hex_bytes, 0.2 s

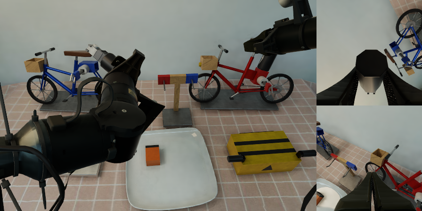R 216 255 446, -50 55 66, 83 8 56, 0. L -92 265 363, -16 25 96, -62 73 -29, 36. Camera 541, -2 72 70, 100 2 0

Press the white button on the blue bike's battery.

80C71A7F28887FF7D3FFF80780078B83685A88DFFF
